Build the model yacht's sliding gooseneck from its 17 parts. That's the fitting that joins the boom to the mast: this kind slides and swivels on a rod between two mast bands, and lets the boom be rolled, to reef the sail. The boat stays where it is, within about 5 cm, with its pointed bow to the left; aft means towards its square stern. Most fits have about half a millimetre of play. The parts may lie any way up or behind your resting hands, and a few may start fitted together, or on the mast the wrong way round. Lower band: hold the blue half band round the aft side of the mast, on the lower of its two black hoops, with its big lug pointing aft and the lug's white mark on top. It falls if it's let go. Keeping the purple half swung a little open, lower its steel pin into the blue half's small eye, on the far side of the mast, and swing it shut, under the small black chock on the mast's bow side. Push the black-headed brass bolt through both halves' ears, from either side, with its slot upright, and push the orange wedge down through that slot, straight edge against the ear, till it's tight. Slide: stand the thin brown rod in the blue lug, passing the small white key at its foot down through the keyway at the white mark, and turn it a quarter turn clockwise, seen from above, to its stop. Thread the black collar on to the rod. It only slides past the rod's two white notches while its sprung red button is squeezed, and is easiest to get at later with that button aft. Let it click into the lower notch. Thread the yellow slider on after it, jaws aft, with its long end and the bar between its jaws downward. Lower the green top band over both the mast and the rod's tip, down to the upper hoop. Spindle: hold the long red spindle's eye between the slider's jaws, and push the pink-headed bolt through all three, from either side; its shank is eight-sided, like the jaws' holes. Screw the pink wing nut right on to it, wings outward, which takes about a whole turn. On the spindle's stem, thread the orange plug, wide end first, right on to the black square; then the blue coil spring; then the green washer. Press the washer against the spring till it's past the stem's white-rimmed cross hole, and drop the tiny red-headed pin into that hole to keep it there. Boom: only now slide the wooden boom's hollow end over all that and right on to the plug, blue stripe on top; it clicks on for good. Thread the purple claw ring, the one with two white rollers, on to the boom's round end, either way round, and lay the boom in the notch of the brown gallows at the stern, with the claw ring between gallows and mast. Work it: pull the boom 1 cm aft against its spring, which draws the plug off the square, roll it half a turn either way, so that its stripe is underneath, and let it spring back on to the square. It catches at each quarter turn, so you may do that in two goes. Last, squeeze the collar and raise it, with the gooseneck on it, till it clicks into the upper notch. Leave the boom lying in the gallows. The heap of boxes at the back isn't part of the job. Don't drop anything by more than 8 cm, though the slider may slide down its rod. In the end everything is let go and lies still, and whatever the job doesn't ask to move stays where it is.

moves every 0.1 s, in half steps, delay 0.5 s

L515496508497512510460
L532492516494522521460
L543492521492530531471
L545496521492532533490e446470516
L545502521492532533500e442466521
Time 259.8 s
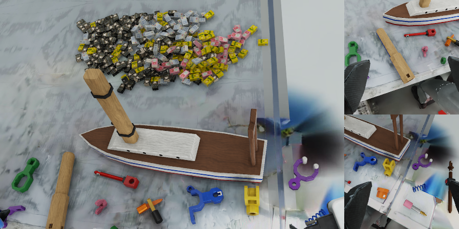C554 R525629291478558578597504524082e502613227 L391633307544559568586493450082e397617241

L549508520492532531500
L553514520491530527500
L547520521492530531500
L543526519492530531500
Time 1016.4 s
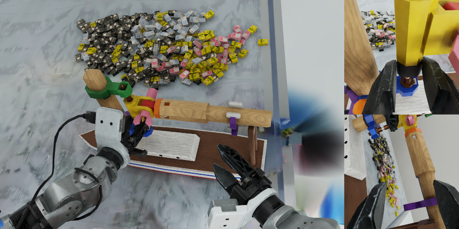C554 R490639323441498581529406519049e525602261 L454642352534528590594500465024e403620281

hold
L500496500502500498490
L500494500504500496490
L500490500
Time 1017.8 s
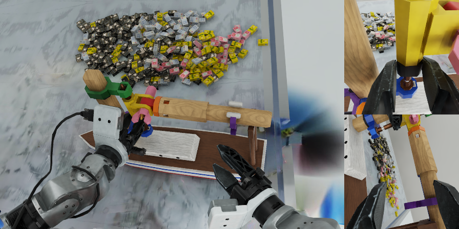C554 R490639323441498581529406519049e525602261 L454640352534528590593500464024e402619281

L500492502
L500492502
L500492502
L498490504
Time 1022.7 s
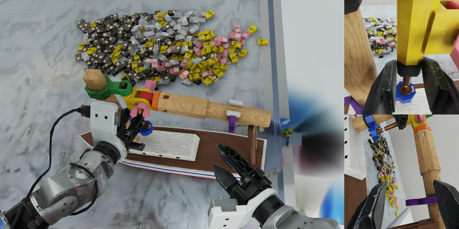C554 R490639323441498581529406519049e525602261 L454638353535525590593498465024e402619281

L499526490495502507490
L499524490493502507490
L499524490493502507490
L501524490493502505490
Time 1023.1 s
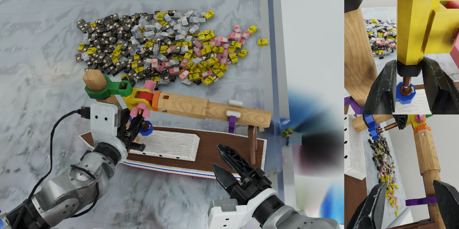C554 R490639323441498581529406519049e525602261 L454638353534523591594497465024e403619281

L501524490493502505490
L501524490493502505490
L501526490493502505490
L501524490493502505490
L501526490493502505490
L499528490493502505490
L499532488493502507490
L499532488493502507490
L498536486493502507490
L498540484493502507490
L498538484493502507490
L498538486491502507490
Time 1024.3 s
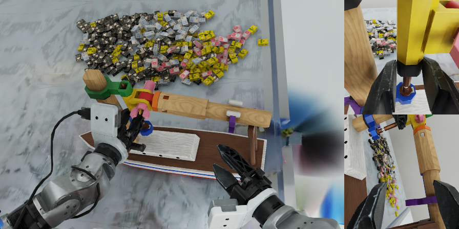C554 R490639323441498581529406519049e525602261 L454638353534522591594497465024e403620281

L498538484489504507490
L498538484489504507490
L498538484489504509490
L498538486489502507490
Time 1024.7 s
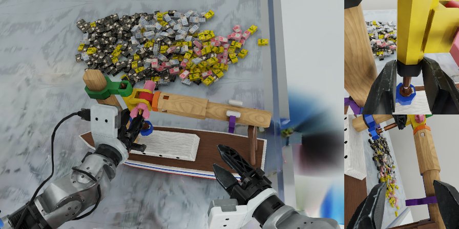C554 R490639323441498581529406519049e525602261 L454638353534521592594497466024e403620280

L498538486489502507490
L496538484489502507490
L496538484489502509490
L498540484485502512490
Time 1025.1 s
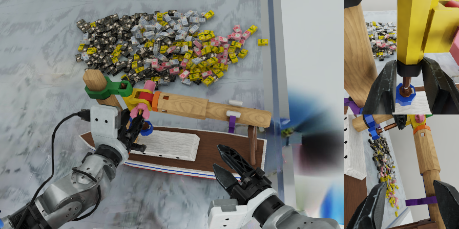C554 R490639323441498581529406519049e525602261 L454638353534520592594497465024e403620280

L498542482484502514490
L498544482480504514490
L498544482480504514490
L498540482483502512490
L500530484489502507490
L500530484491502507490
L500530484491502507490
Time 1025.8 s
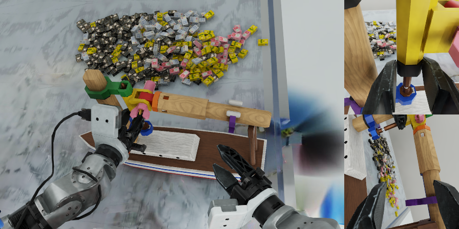C554 R490639323441498581529406519049e525602261 L454638353534522592594499466024e403620280

L500530486491502507490
L500530484489504505490
L500530484489504505490
L500530484491504505490
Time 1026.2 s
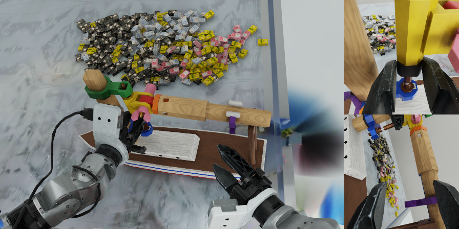C554 R490639323441498581529406519049e525602261 L454640352533526591594500465024e403619281

L498530486491502507490
L498530486491502507490
L500530486491502505490
L500530486491502505490
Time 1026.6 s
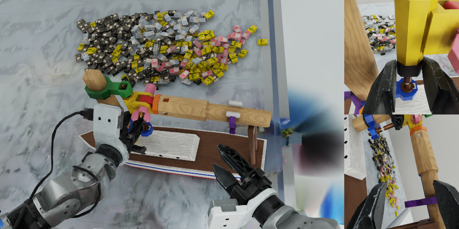C554 R490639323441498581529406519049e525602261 L454640352533527591594500466024e403619281

L500530486491502505490
L500530486491502505490
L500530486491504505490
L500530486491504505490
L500528486491504507490
L498528486491502507490
L498528486491502507490
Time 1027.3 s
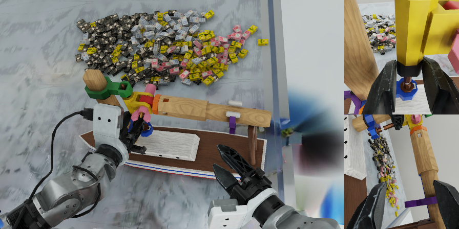C554 R490639323441498581529406519049e525602261 L454640352533527591594500466024e403619281

L498526486493502505490
L500526486493504505490
L500526486493502505490
L500528486491502505490
L498528486491502505490
L498528486491502505490
L498526486493504507490
L498526486493504507514
L500526486493502505513
L500526486491502505511
L499520492494502503500
L497518492495502505500
L497516492495500505500
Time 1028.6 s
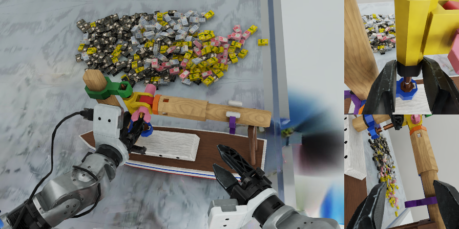C554 R490639323441498581529406519049e525602261 L454640352533527590594500466024e403620281

L499516492
L499514492
L501512492
L501512492
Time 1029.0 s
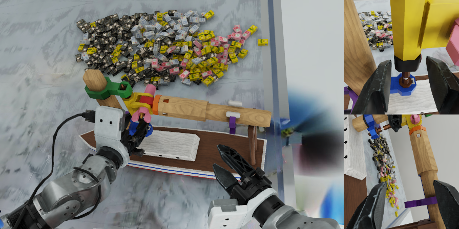C554 R490639323441498581529406519049e525602261 L454641351533529590594501465035e403620281

L501512492
L501512492
L501510494
L500508496
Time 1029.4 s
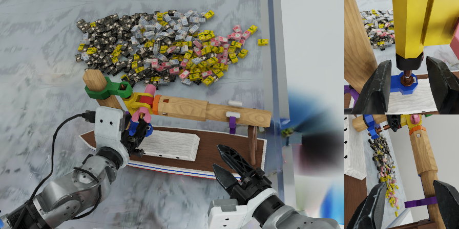C554 R490639323441498581529406519049e525602261 L454642351533530590594501465035e403620281

L500504498
hold
hold
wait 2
L498500502
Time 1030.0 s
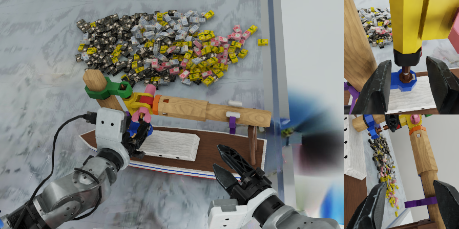C554 R490639323441498581529406519049e525602261 L454643350533532589594502465035e403620281

L496498504
L495496507
L497494506
L499494506
L501494506
L498494504
L498496504
L498496504
L498498504
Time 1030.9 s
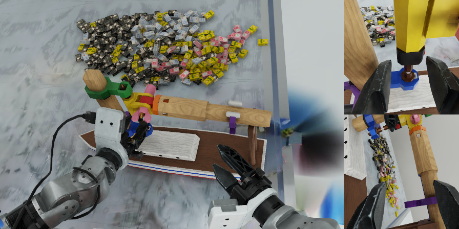C554 R490639323441498581529406519049e525602261 L453643351533532589594502465035e402619281

L498498504
L498496504
L498498504
L498498504
L498498504
L498498504
L498498504
L498498504
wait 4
L500500500502500500493
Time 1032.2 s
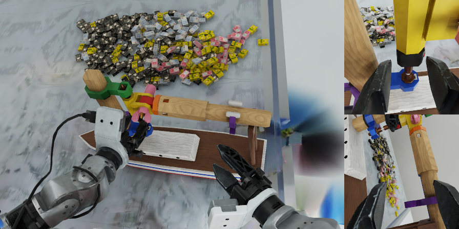C554 R490639323441498581529406519049e525602261 L453643351533532589593502465035e402619281

L500500500502500500493
L500500498502500500486
L500502498500500500486
L500500498500500500486
L498502498500500502486
L498502498500500502493
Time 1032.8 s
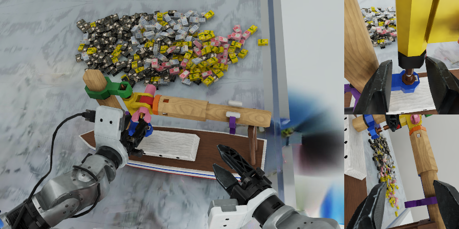C554 R490639323441498581529406519049e525602261 L453643352533532589594501465031e402619281

L498502498500500502493
L498500498500500502493
hold
hold
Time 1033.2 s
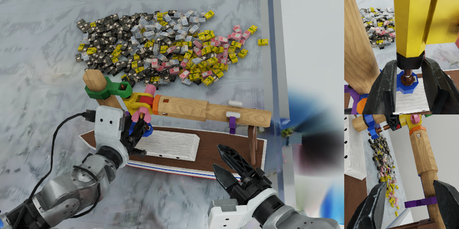C554 R490639323441498581529406519049e525602261 L454643351534531589593501464023e403619281

hold
L500498500
L500494500502500500490
L502490502504500498490
L502488502
L502488502
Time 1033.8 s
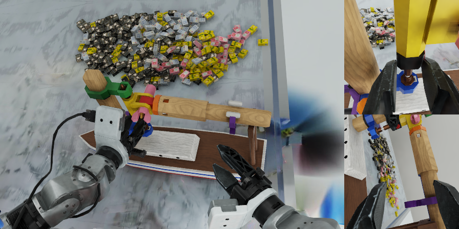C554 R490639323441498581529406519049e525602261 L454643351534531589593501464023e402619281

L502488502
L502490502
L502490504
L502490504
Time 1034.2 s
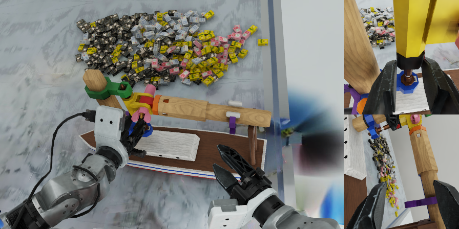C554 R490639323441498581529406519049e525602261 L454643351533532589593501464023e402619281

L502490502
L502490504
L502490504
L502490502
L502490502
L502490504
L502490504
L502490502
L502490502
L502490504
L502490504
L502490502
L502490504
L502490504
L502490504
L502490504
L502490504
L502490502
L502492502
L502492502
L502488504
L505484505506500497490
L505482505506500497490
L507480507507500495490
L507480505507500495490
L504488504
L502490504
L502490504
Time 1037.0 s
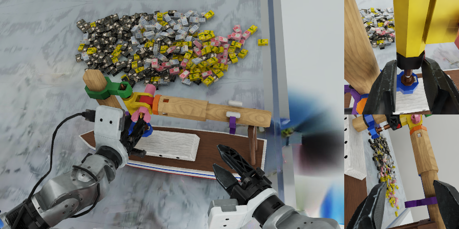C554 R490639323441498581529406519049e525602261 L454642351533531589593501464023e402619281

L502490504
L502492504
L504492504
L502492504
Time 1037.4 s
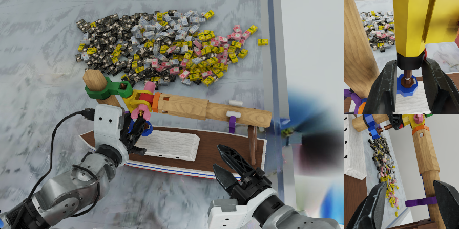C554 R490639323441498581529406519049e525602261 L454641352533529590593501465023e402619281

L502490504
L502492502
L504492502
L504490502
L504490502
L504490502
L504492502
L504490502
L502492502
L502492502
L502492502
L502492502
L504492502
L504492502
L502492502
L502496502502500500514
L500500500502500500514
L500504498500500500510
L500514496
L497518494494500503500
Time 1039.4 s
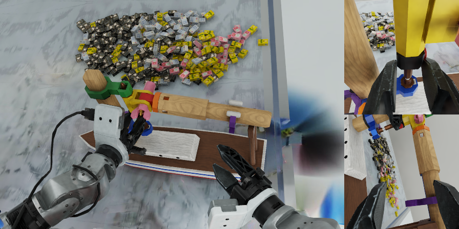C554 R490639323441498581529406519049e525602261 L454641352533529590594501465023e403619281

L497518494494500503500
L497518494495500505500
L495520495495500505500
L495520495495500505500
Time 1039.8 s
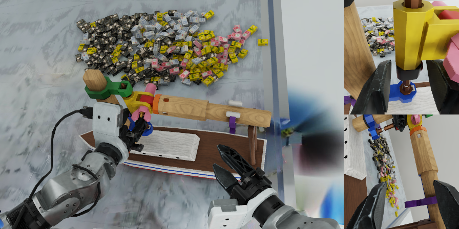C554 R490639323441498581529406519049e525602261 L454638353534525591594500465035e403619281

L497520494495500505500
L497522494493500505500
L495522495493500505500
L495522495493500505500
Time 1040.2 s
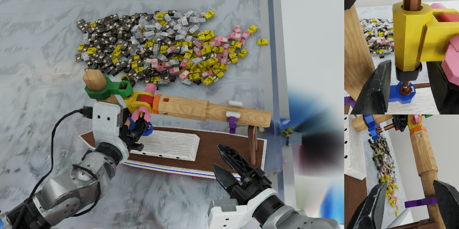C554 R490639323441498581529406519049e525602261 L455638353534524591594500465035e403619281

L495522495493500505500
L495524495493500505500
L495524495493500505500
L495522495493500505500
L495522495493500505500
L495522495493500505500
L495522495493500505500
L495522495493500505500
L495520495495500505500
L496516496
L498510498
L500508498
L500506498
